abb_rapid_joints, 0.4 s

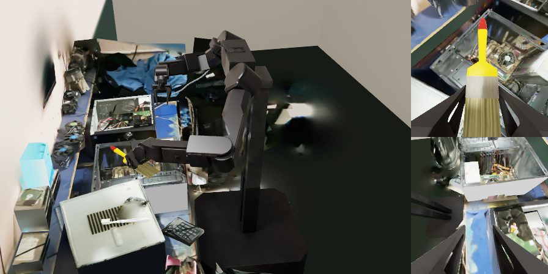R joints -28 48 33 -98 -67 58 61, 466 -178 274, 4 68 -73, 100 -6 -1, 50. L joints 43 -60 -52 86 67 -29 -45, 586 308 266, 41 -47 -78, -75 -67 1, 59. Torso joints 21. Base. Camera 418 1689 1324, -8 -82 -56, -100 10 0
T_ROB_R: MoveAbsJ [-28.4,48.2,32.8,-98.0,-67.3,57.7,61.3], vmax, fine, tool0;
T_ROB_R: g_MoveTo 50.3;
T_ROB_L: MoveAbsJ [42.9,-60.4,-51.7,85.9,66.7,-29.1,-45.0], vmax, fine, tool0;
T_ROB_L: g_MoveTo 59.3;
Set_torso [20.9];
Set_base [0.0,0.0,0.0];

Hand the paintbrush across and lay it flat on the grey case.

T_ROB_R: MoveAbsJ [-28.4,47.8,32.6,-98.3,-67.4,57.7,61.3], vmax, fine, tool0;
T_ROB_R: g_MoveTo 52.1;
T_ROB_L: MoveAbsJ [39.6,-61.8,-47.3,85.4,69.7,-9.9,-45.7], vmax, fine, tool0;
T_ROB_L: g_MoveTo 44.2;
